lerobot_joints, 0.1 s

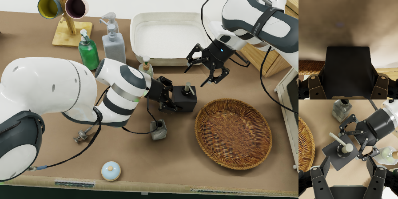R joints -11 10 21 -110 31 105 -152, 514 -160 156, -26 49 -83, 52 79 31, 71. L joints -32 24 -12 -114 -88 148 -57, 493 -125 34, 6 -81 -59, 100 7 0, 71. Camera -3 1 851, 52 -1 -86, 4 -100 4
{"right_j1.pos": -10.5, "right_j2.pos": 9.7, "right_j3.pos": 20.6, "right_j4.pos": -109.6, "right_j5.pos": 30.9, "right_j6.pos": 105.4, "right_j7.pos": -151.8, "right_grip.pos": 81, "left_j1.pos": -31.8, "left_j2.pos": 24.3, "left_j3.pos": -11.7, "left_j4.pos": -113.9, "left_j5.pos": -88.2, "left_j6.pos": 147.5, "left_j7.pos": -56.9, "left_grip.pos": 80}

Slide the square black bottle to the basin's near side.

{"right_j1.pos": -7.6, "right_j2.pos": 2.9, "right_j3.pos": 22.4, "right_j4.pos": -114.9, "right_j5.pos": 23.1, "right_j6.pos": 112.0, "right_j7.pos": -151.5, "right_grip.pos": 80, "left_j1.pos": -31.8, "left_j2.pos": 24.3, "left_j3.pos": -11.7, "left_j4.pos": -113.9, "left_j5.pos": -88.2, "left_j6.pos": 147.5, "left_j7.pos": -56.9, "left_grip.pos": 35}
